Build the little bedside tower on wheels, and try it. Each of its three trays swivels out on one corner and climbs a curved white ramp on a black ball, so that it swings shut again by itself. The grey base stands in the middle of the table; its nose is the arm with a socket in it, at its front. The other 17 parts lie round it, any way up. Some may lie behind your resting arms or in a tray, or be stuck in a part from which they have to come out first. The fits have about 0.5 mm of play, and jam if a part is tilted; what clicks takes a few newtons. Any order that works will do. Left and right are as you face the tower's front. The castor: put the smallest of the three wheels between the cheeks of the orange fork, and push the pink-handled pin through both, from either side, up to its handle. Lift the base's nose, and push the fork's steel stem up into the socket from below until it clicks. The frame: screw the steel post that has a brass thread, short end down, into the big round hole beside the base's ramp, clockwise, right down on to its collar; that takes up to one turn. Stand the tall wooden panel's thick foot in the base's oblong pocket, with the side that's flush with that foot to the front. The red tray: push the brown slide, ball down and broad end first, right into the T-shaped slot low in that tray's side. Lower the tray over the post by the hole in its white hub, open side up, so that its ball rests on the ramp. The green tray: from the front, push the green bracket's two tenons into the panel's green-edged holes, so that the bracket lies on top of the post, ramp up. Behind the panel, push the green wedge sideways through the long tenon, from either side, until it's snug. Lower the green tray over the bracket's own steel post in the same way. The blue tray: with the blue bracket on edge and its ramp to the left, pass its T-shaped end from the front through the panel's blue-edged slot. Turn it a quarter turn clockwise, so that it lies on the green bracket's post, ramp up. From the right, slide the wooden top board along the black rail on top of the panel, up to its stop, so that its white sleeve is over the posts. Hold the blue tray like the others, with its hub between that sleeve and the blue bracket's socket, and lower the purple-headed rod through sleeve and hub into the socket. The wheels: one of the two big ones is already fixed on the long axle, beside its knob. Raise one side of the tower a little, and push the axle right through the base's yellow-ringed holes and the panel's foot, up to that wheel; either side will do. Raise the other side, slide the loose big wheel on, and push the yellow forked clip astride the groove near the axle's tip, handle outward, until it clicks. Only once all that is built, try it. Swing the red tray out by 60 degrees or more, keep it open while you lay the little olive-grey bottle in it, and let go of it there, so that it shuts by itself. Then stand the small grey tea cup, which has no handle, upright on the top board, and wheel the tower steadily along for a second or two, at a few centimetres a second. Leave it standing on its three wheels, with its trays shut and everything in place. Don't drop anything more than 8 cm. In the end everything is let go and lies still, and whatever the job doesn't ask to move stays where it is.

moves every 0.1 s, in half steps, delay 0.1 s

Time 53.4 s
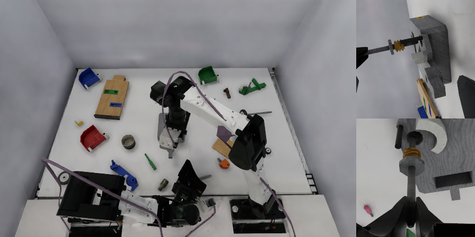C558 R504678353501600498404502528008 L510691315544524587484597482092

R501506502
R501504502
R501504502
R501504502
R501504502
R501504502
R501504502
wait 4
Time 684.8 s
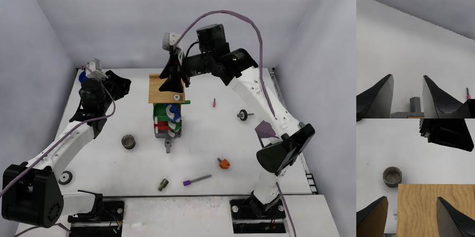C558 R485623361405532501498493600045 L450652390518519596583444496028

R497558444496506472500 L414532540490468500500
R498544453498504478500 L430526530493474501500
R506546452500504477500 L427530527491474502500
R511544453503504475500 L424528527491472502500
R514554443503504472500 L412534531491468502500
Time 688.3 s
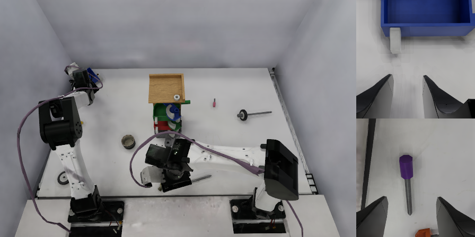C558 R504695305490599497473500596045 L389703425459551576580479557028

R523530500501496489500 L478496495498494504500
R518528501500496490500 L476496496499494506500
R517526499501496492500 L478496497499494506500
R517526499501496492500 L479496496501494504500
R519524498501496492500 L482496496500494503500
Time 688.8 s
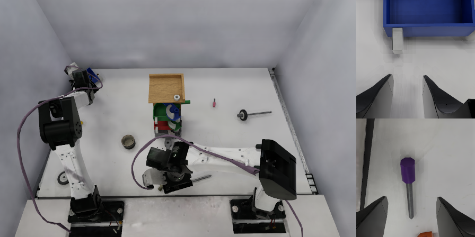C558 R506699305492600498473500596045 L388703425459551575580480557028

R517518499500496490500 L483496498500494503500
R517512499500496490500 L483496498500494503500
R518508501500496490500 L483496498
R518506501499496493500 L482498496
R518504501499496493500 L483498495
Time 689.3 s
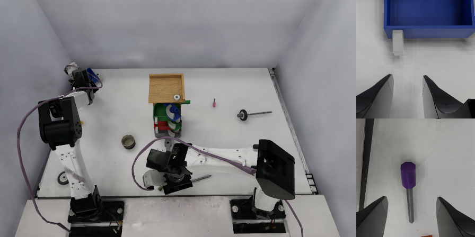C558 R506701305493600498472500596045 L388703425458551575579480557028

R517504499499496493500 L485498497
R520504500499496493500 L488500497
R520504500499496493500 L489498499
R520506500501496492500 L490498497
R520504500501496492500 L490500497
R520504500500496490500 L490500497
R520504500498496491500 L490500497
R520504500498496491500 L490500497
R520504500498496491500 L490500497
R520504500498496491500 L490500497
R520504500500496490500 L490500497
R520504500498496491500 L493500498
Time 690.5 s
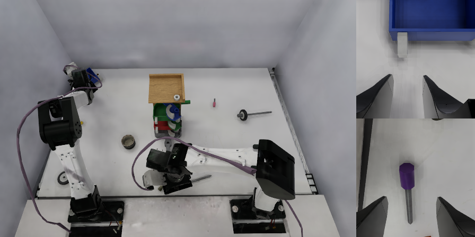C558 R505701305492600498472500596045 L387703425457551575579481559028

R519504498498498491500 L496500498
R519504498499498493500
R518504496499498493500
R519504498499498493500
R517504499499498493500
R517504499499498493500
R517502499499500493500 L494508515504502502500
R517504499499500493500 L487512528505502503500
R516502498499500493500 L487512528505502503500
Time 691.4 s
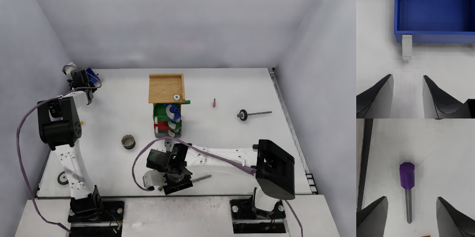C558 R506701305493600498471500596045 L385703425456550574578481559028

R517502499499500493500 L485514527504500502500
R517502499499500493500 L486510524
R517502499499500493500 L487504526506500501500
R516502498499500493500 L489506524
R516504498499500493500 L489506521
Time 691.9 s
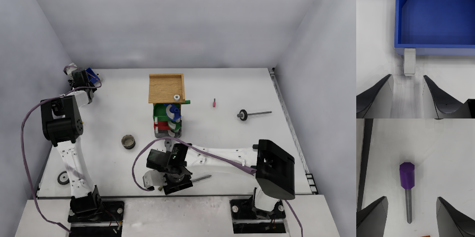C558 R506701305493600498471500596045 L383708429455551573578483560028

R516504498499500493500 L492504522
R514502499499500493500 L494502518
R514502499499500493500 L495502517
R514504499499500493500 L495504517
R512502499 L497502512
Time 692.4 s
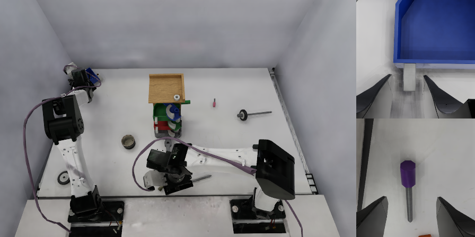C558 R506701305493600498471500596045 L381709431454550574578483560028

R512502499 L499504508
R512502499 L500502503
R512502499
R512502499
R512502499 L502500503
R512502499 L504500505
R512502499 L504500505
R510502500 L505502503
R507502499 L504504502
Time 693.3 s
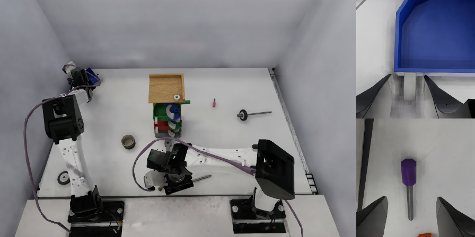C558 R507701305495600498471500596045 L380709433454549574578482560028

R504502499 L504504502
L504504502
L504504502
L504504502
L504504502
L504504502
L504504502
hold
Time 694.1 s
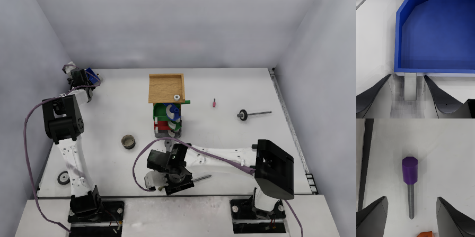C558 R508701305496600498471501596045 L380709433454549574578482560028

hold
hold
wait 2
L500498500499500498490
L500498500499500498490
L500498500499500498492
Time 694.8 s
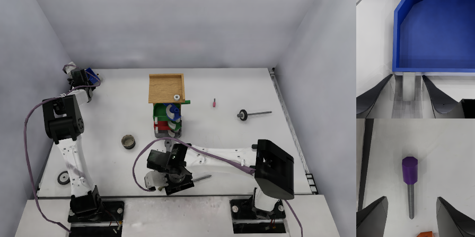C558 R508701305496600498471501596045 L380709433455550574578482560022

hold
hold
hold
L500500497500498500482
L499500498500498500482
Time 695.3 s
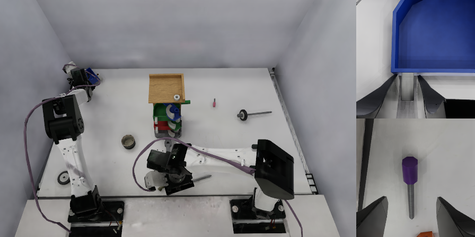C558 R508701305496600498471501596045 L380709433455550574578482559014

L499500498500498500491
L500500500500498500491
L499500498500498500491
L497462500503496500491
L494424499508492501491
L493408498508492501491
L493394498508492501491
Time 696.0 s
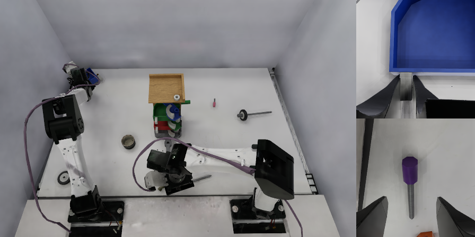C558 R508701305496600498471501596045 L380709433456551573578483560010

L494380499511492501491
L494366505515492503491
L492376506518492504491
L492392506518492504491
L495420507515494503491
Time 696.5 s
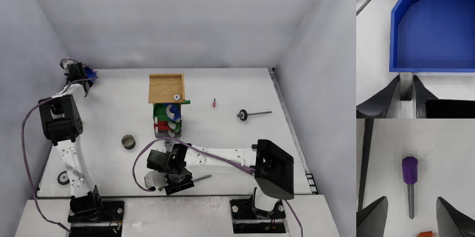C558 R508701305496600498471501596045 L380702432456554572578484560010

L497438505512496503491
L496444508512496503491
L497448510512498503491
L497452510512498503491
L499458511512500503491
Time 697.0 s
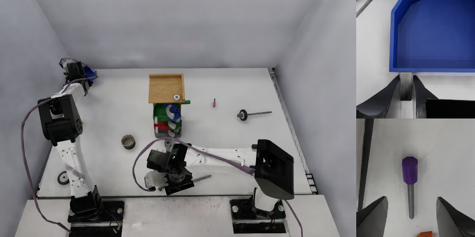C558 R508701305496600498471501596045 L381702431456555571578484561010

L499460511512500503491
L499460511512500503491
L499460511512500503491
L499460511512500503491
L499460511512500503491
L499460511512500503491
L499460511512500503491
L497462510512500503491
L499464508510500503491
L499470506507500502491
L501474502
L500474500
